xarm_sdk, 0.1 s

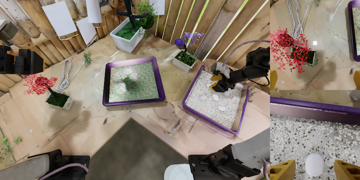R 363 -396 63, 23 44 -87, 89 -45 1, 49. L 272 348 307, 46 -2 -89, -3 -100 0, 94. Camera 48 15 560, 49 0 -87, 0 -100 0
right.set_servo_cartesian([363.5, -395.7, 63.3, 179.5, -29.8, 63.5])
right.set_gripper_position(442)
left.set_servo_cartesian([272.2, 347.7, 307.2, 179.7, -27.6, -1.8])
left.set_gripper_position(850)

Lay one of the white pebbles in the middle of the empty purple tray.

right.set_servo_cartesian([361.8, -393.8, 46.5, 180.8, -29.8, 61.9])
right.set_gripper_position(436)
